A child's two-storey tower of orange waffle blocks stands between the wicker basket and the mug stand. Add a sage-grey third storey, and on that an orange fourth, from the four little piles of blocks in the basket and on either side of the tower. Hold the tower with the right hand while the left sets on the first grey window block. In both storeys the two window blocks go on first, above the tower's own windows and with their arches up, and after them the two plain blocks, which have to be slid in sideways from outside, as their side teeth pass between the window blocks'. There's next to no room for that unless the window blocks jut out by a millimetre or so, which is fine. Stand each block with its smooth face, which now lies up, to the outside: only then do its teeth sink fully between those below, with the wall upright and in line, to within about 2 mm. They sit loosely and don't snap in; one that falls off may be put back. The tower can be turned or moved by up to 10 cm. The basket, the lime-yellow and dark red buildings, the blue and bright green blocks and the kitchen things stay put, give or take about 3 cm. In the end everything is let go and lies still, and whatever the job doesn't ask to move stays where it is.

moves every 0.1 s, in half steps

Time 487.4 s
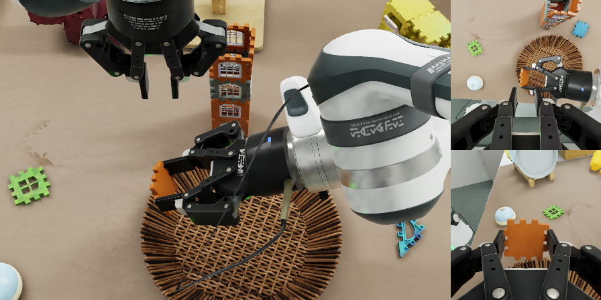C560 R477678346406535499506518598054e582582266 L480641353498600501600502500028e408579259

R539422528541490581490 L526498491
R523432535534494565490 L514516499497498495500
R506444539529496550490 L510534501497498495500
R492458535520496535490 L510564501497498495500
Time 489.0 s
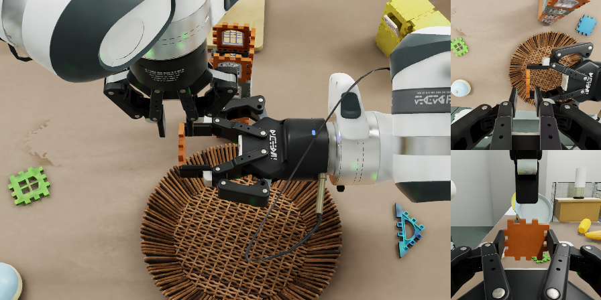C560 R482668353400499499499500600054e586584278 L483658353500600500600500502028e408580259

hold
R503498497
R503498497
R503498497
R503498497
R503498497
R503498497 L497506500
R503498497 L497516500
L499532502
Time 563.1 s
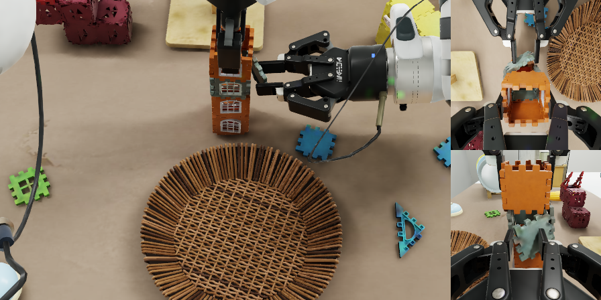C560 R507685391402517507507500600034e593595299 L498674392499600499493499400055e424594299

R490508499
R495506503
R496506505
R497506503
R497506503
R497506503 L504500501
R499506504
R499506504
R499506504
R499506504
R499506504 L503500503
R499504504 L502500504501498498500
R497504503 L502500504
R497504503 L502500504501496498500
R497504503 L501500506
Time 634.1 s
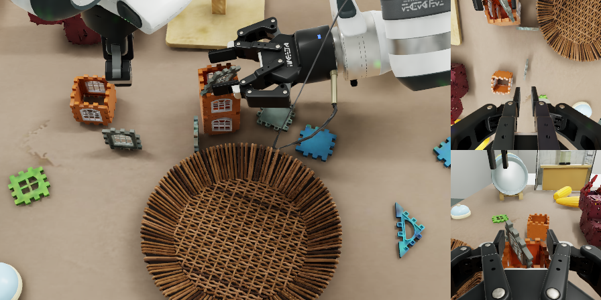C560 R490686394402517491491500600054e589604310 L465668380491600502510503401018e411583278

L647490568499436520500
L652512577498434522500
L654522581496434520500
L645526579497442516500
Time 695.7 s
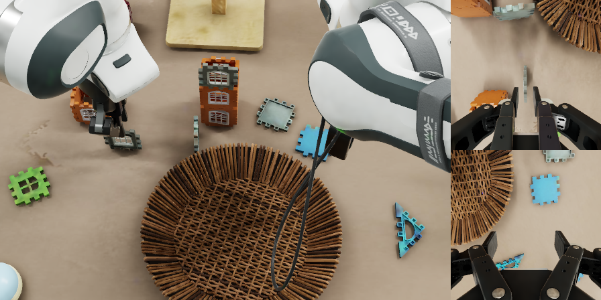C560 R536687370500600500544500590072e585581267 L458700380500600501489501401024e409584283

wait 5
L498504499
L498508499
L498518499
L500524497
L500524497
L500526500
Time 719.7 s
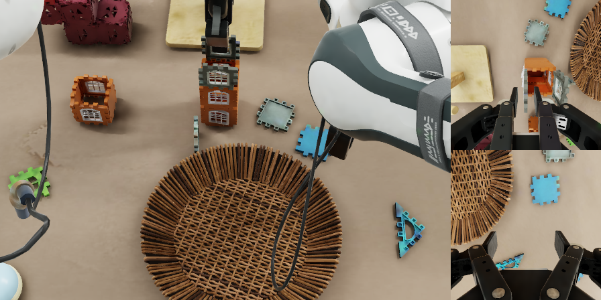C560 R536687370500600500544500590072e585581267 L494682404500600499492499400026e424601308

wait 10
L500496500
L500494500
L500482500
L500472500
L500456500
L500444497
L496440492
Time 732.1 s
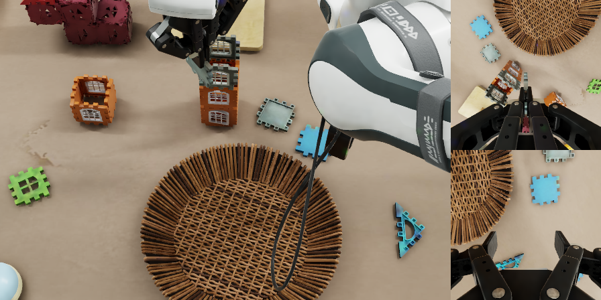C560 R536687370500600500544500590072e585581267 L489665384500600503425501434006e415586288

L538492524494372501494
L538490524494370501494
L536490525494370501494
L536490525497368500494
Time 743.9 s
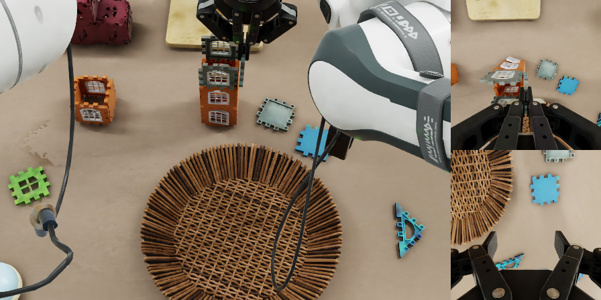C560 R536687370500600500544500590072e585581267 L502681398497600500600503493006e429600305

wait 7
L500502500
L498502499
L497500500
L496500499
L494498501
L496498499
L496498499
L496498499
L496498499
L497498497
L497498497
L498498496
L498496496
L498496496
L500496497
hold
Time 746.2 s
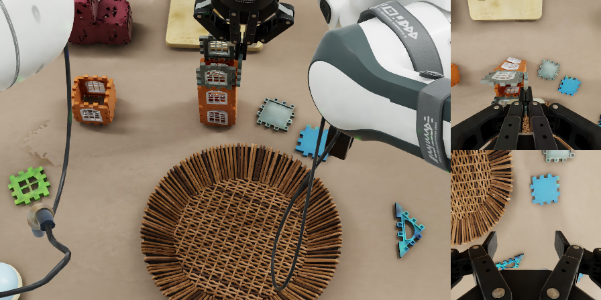C560 R536687370500600500544500590072e585581267 L501681398497600500600503493006e429600305

hold
hold
hold
L501502498
L504502498
L504502498
L504502498
L504500498
L504500498
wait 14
L502500501
L500500503
hold
hold
hold
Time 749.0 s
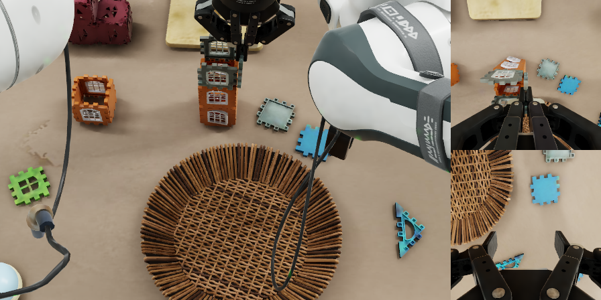C560 R536687370500600500544500590072e585581267 L501681398497600500600503493006e429600305

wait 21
L497500497
L497500497
L497500497
L497500497
L497500497
L497500497
L497500497
L497500497
L497500497
L497500497
L497500497
L497500497
L497500497
hold
hold
hold
hold
hold
hold
hold
hold
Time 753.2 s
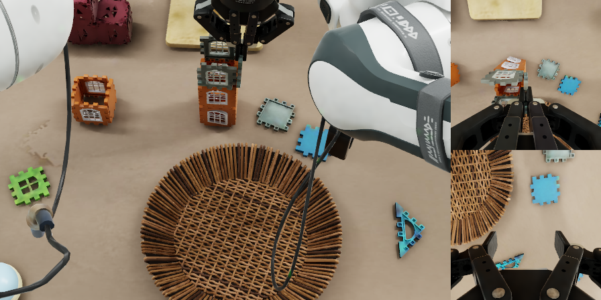C560 R536687370500600500544500590072e585581267 L501681397497600499600503493006e428600305

hold
hold
hold
hold
hold
hold
hold
hold
hold
hold
hold
hold
hold
hold
L500500500
L499500502
L497500500
L496500502
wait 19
L498500499501502498494
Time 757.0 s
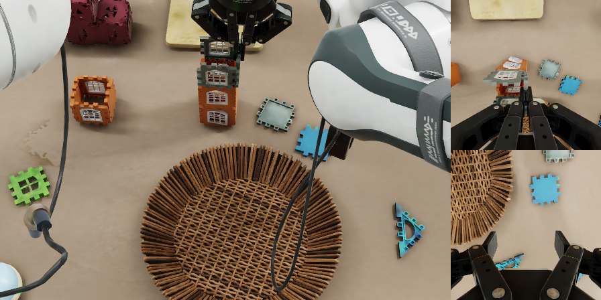C560 R536687370500600500544500590072e585581268 L501681398497600500600503493006e428600305

L497500500
L496500499501502496494
L493500499499502494494
L496500499
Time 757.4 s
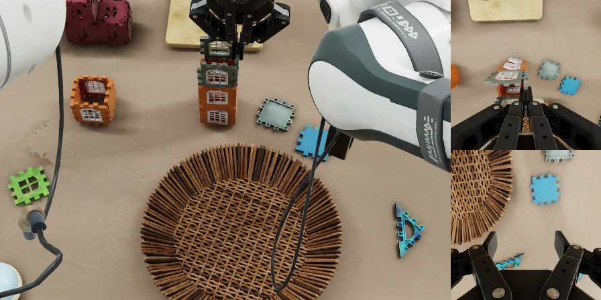C560 R536687370500600500544500590072e585581268 L500681398498600500600502492006e427599304

hold
hold
L503500497
L503500497
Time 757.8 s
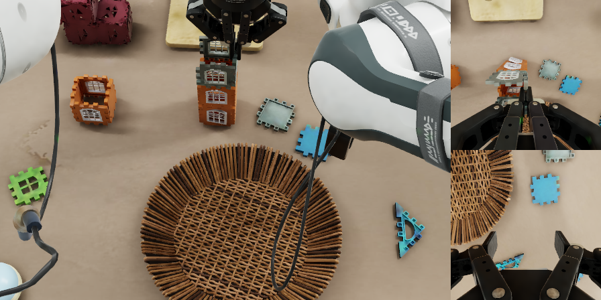C560 R536687370500600500544500590072e585581268 L499681398499600500600501492006e427598304

hold
hold
hold
hold
hold
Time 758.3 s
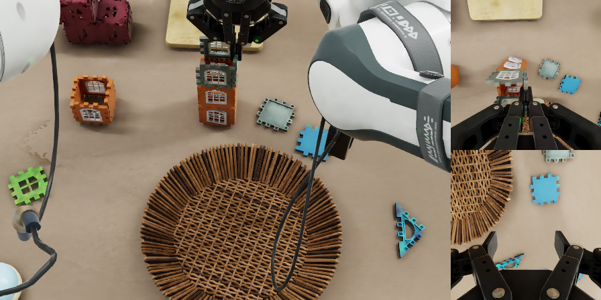C560 R536687370500600500544500590072e585581268 L500681398500600500600500492006e427598304

hold
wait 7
L500500500500500500514
hold
hold
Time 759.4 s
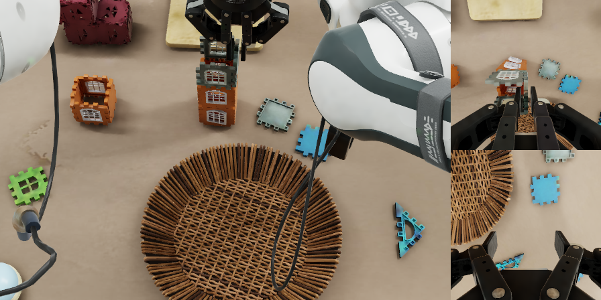C560 R536687370500600500544500590072e585581268 L500681398500600500600500492018e426598304

L500500500500500500492
L500500500500500500489
L500500500500500500490
hold
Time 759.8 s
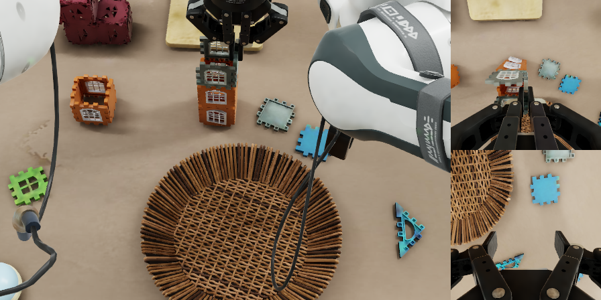C560 R536687370500600500544500590072e585581268 L500681398500600500600500492009e426598304

hold
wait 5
L500500500500500500513
L500500500500500500513
L500500500500500500512
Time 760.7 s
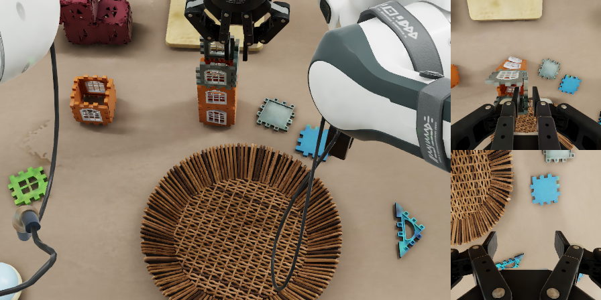C560 R536687370500600500544500590072e585581268 L500681398500600500600500492022e426598304

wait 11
L500498500
L500494500
L500484500
L500476500
L500464500
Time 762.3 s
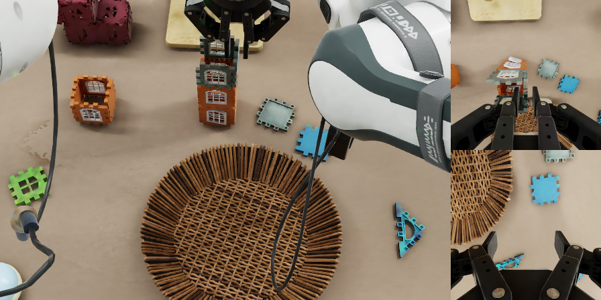C560 R536687370500600500544500590072e585581268 L500680398500600501600500492022e426598303

L500456500
L498456499
L498458499
L496472499496512502500
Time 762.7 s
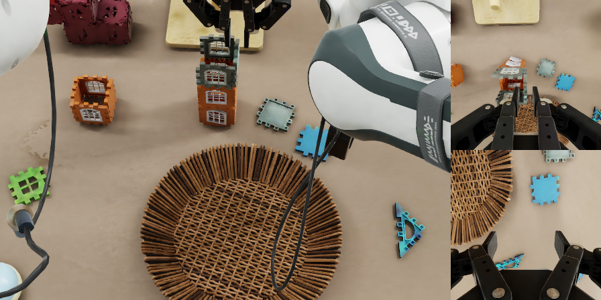C560 R536687370500600500544500590072e585581268 L500674398501600502600499491022e426597302

L497482500496522502500
L492492504496550502500
L488498508496574505500
L483500514496602505500
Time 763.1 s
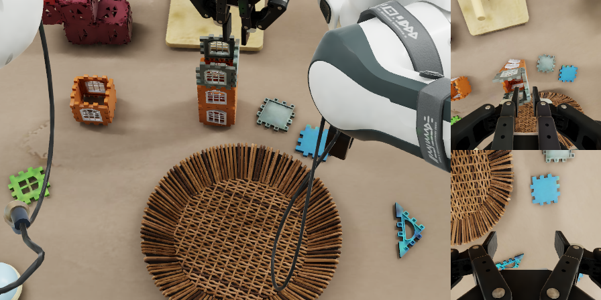C560 R536687370500600500544500590072e585581268 L499673398502600501594499465022e425597303

L478500520498620506500
L475502526499630504500
L476504529501636506500
L478506529499634507500
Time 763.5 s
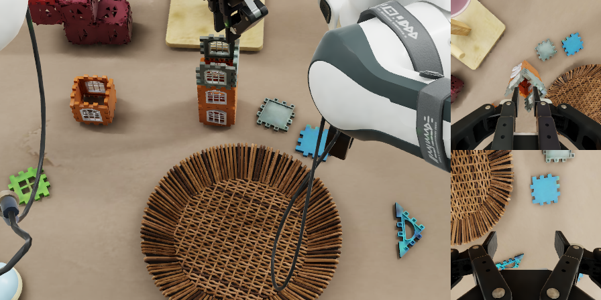C560 R536687370500600500544500590072e585581268 L496672400502600501553499415022e423597304

L480508527499632507500
L485508524499610507500
L488506521498590506500
L492506516498558506500
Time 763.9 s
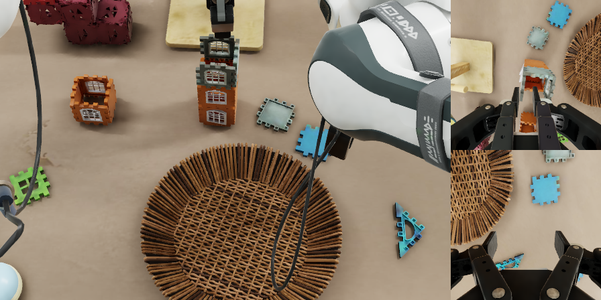C560 R536687370500600500544500590072e585581268 L494673402502600501501501400022e421598306

L493504512498534506500
L494504510498518506500
L494504510498508506500
L493504512498504506500
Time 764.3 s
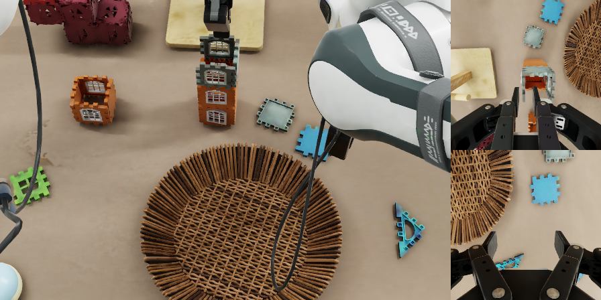C560 R536687370500600500544500590072e585581268 L494673402502600501490501400022e421598307

L493504512498502506500
L495502512
L498502509
L501500506
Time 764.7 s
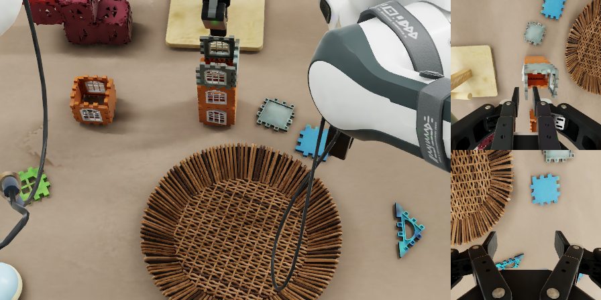C560 R536687370500600500544500590072e585581268 L493673404500600500490500401022e422600308

hold
hold
hold
hold
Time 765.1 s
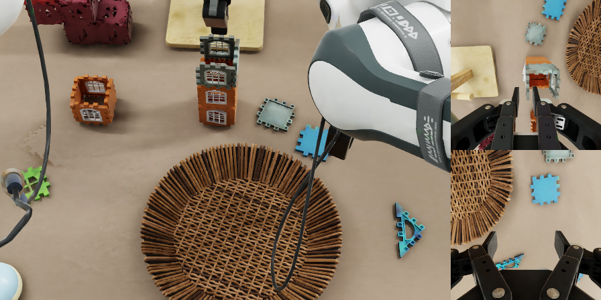C560 R536687370500600500544500590072e585581268 L494673404500600499490499401022e422600309

hold
hold
hold
hold
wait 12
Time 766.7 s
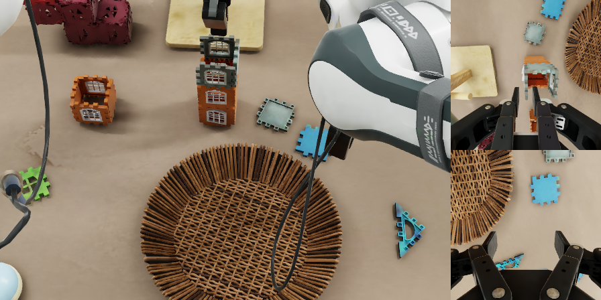C560 R536687370500600500544500590072e585581268 L494673404500600499489499401022e422600309

hold
hold
hold
L500500500500488500540
L498500499500478500540
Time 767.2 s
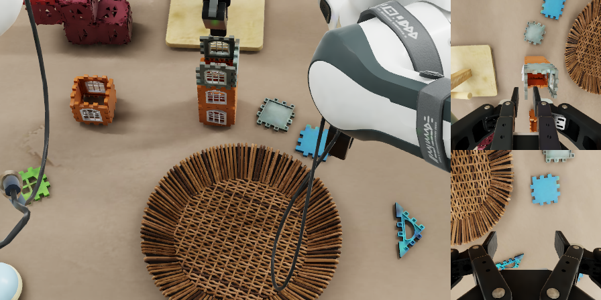C560 R536687370500600500544500590072e585581268 L493673404500600499492499400030e422600308

L499500494500450500540
L500498487500424500540
L502496478500396500530
L505494473501378498517
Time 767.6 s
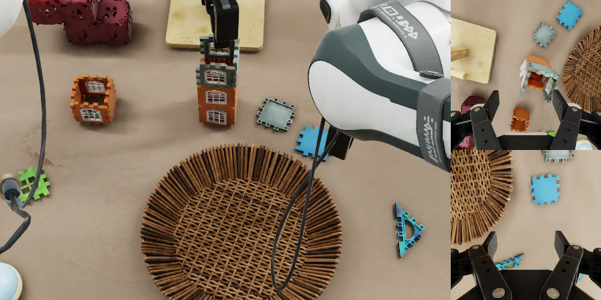C560 R536687370500600500544500590072e585581268 L492673402498600499536500407080e422598306

L506494471501366498500
L506494471503362497500
L506496477501364496500
L508498481501366496500
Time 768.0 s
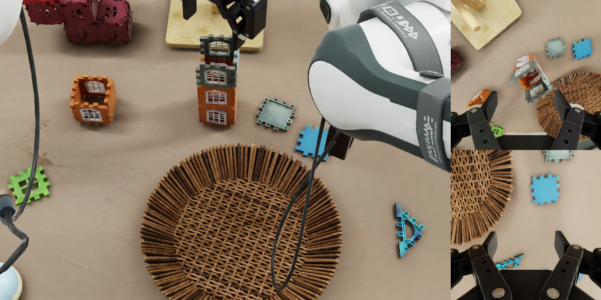C560 R536687370500600500544500590072e585581268 L492672399498600499583501444080e422596303

L509500486501388496500
L512500492501408496500
L514502496502440494500
L515502497502464494500
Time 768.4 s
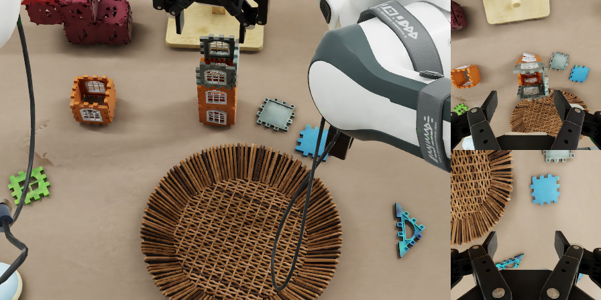C560 R536687370500600500544500590072e585581268 L491672397498600499599502484080e423595301

L515502497502482494500
L515500497501490496500
L517500498501494496500
L516500500501496496500
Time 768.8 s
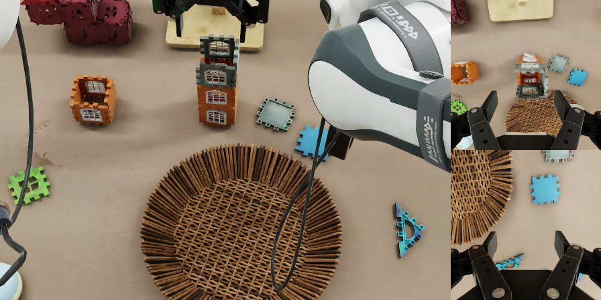C560 R536687370500600500544500590072e585581268 L492672397498600499599502489080e423595301

L514500502
L510500501
L504500501
hold
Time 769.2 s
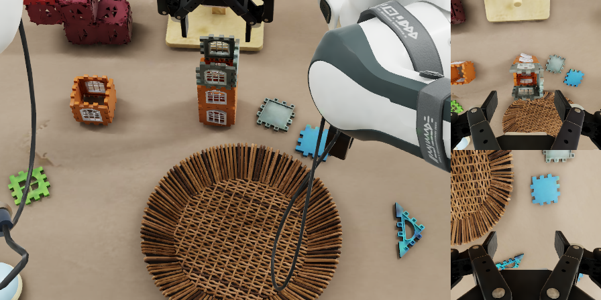C560 R536687370500600500544500590072e585581268 L493672397500600500599500490080e423595300

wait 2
L500506500
L500512500
L500526500
L500538500
L500546500
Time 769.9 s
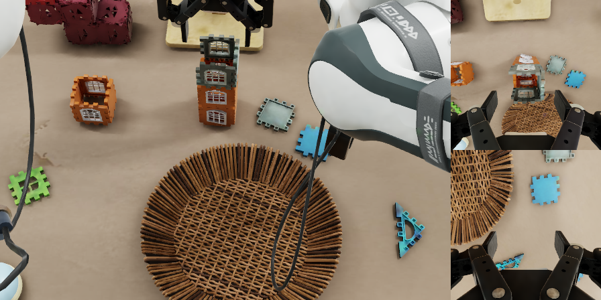C560 R536687370500600500544500590072e585581268 L493675397500600500599500490080e423595300

L502548501
L500540503
L502534504
L503530505
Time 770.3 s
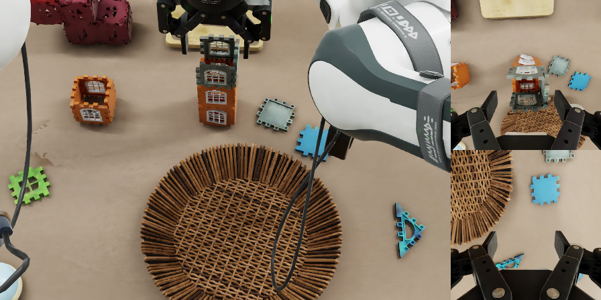C560 R536687370500600500544500590072e585581268 L493681397500600500599500490080e423595301

L503526505
L503522505
L503522505
L505524507
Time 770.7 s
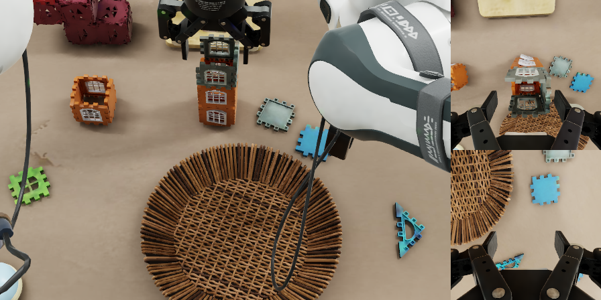C560 R536687370500600500544500590072e585581268 L493683396500600500599500490080e423595301

L505520507
L505518507
L504516508
L504512508
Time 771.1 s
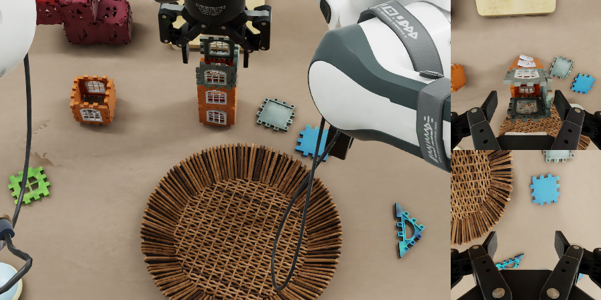C560 R536687370500600500544500590072e585581268 L493685396500600500599500490080e423595301

L502510507
L503508505
L505506507
L505506507
L505506507
L505506507
L503504505
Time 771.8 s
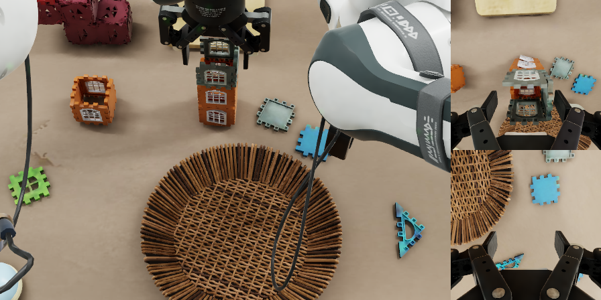C560 R536687370500600500544500590072e585581268 L493686397500600500599500490080e423595302

L503502505
L503498505
L503496505
L502496504
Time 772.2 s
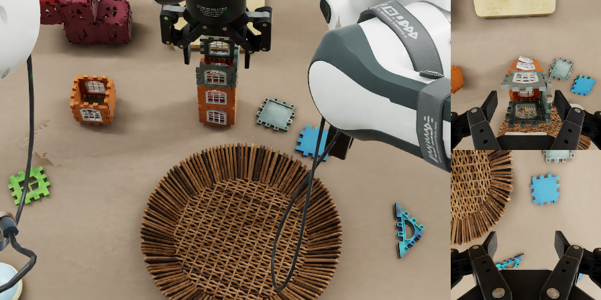C560 R536687370500600500544500590072e585581268 L493686397500600500599500490080e423596302

hold
hold
hold
L497500497
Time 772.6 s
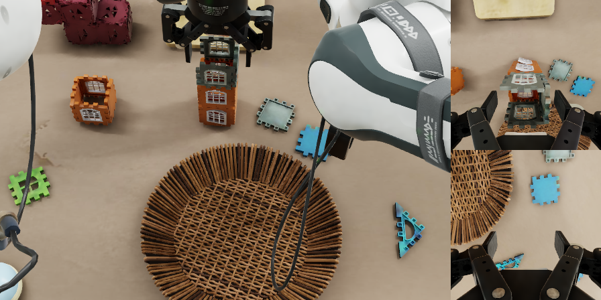C560 R536687370500600500544500590072e585581268 L494686398500600500599500490080e424596302

L497500497
L497500497
L497500497
L497500497
L497500497
L497500497
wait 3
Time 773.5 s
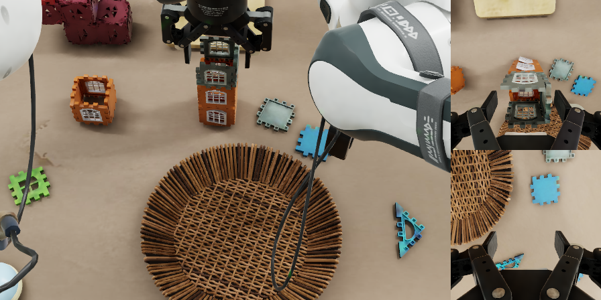C560 R536687370500600500544500590072e585581268 L493686397500600500599500490080e424596302

L498498499500500500482
L498498499500500500482
L500498500500500500483
hold
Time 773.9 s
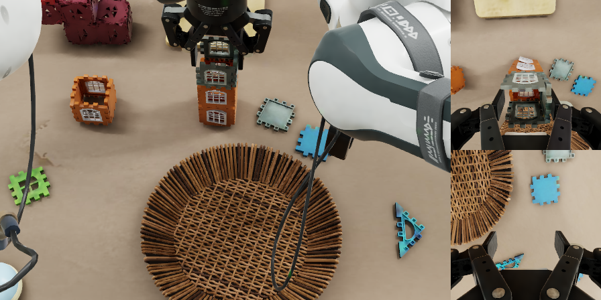C560 R536687370500600500544500590072e585581268 L493686397500600500599500490062e424596302

L500500500
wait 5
L498500499500500500493
L498500499500500500493
L498500499500500500494
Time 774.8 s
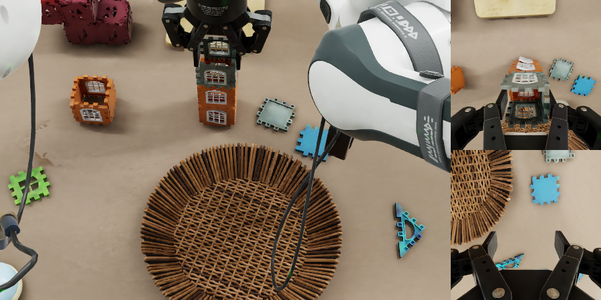C560 R536687370500600500544500590072e585581268 L493686397500600500599500490055e424596302

hold
hold
hold
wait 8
L500500500500500500521
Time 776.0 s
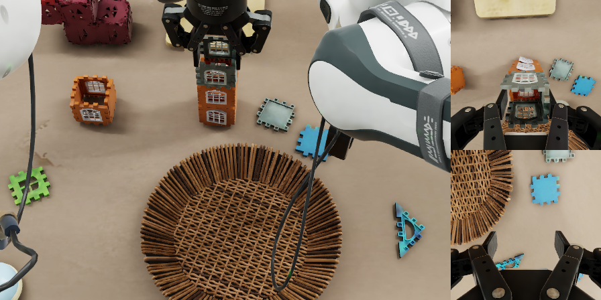C560 R536687370500600500544500590072e585581268 L493686397500600500599500490055e424596302

L500500500500500500521
L500500500500500500519
L500500500500500500506
hold
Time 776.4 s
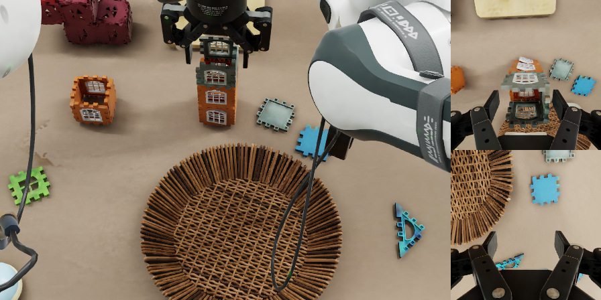C560 R536687370500600500544500590072e585581268 L493686397499600500599501490076e423596302

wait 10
L500496500
L500492500
L500478500
L500466500
L500448500
L502434501
L502432501
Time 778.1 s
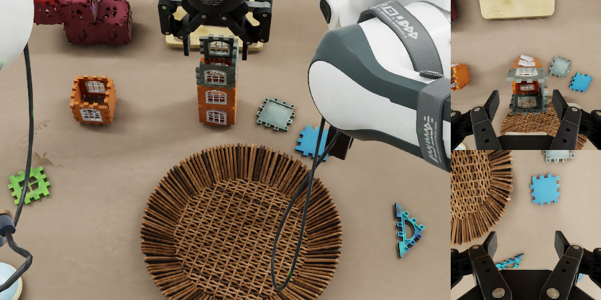C560 R536687370500600500544500590072e585581268 L493680397499600500599501490076e423595301

L503434503
L505450504500502497500
L505464504500504497500
L505480507498526499500
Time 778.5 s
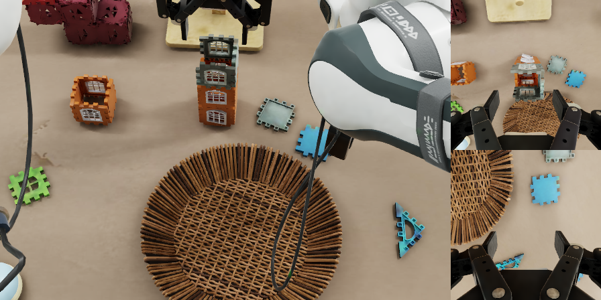C560 R536687370500600500544500590072e585581268 L492673397499600501599501489076e422594300

L505490509497546497500
L504496517498580499500
L504500524498606499500
L504504529498626499460
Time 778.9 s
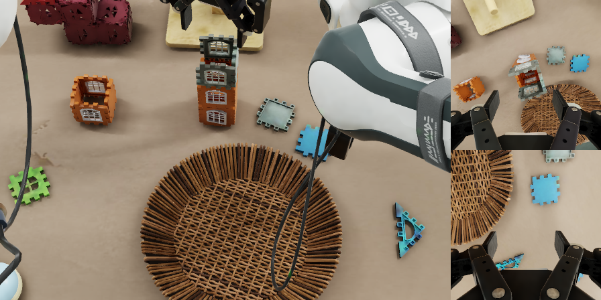C560 R536687370500600500544500590072e585581268 L492672398499600501589501454075e422594301

L507506532498636499460
L509506533498642499460
L510506535497644500464
L510506532497632500481
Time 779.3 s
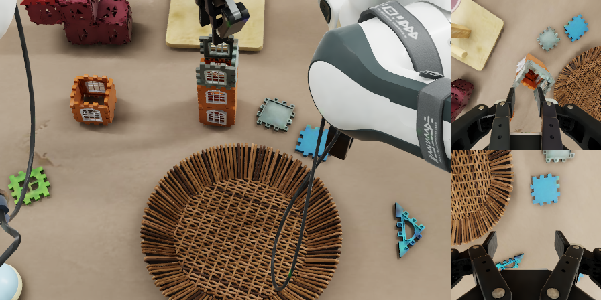C560 R536687370500600500544500590072e585581268 L492672401499600501539501408027e421596304

L510506529496618499488
L509506523497588497500
L507504519497562497500
L506504515498538499500
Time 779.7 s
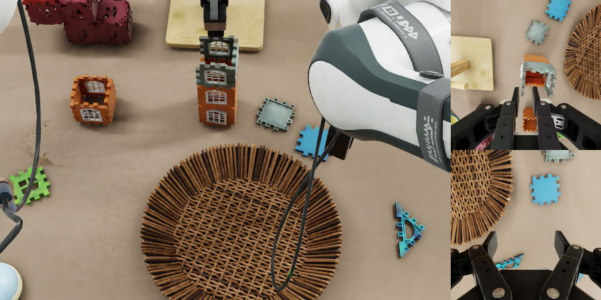C560 R536687370500600500544500590072e585581268 L492672403500600501499501400021e421598306

L505502512498522499500
L505502509497514500500
L505502509497510500500
L504504511498508499500
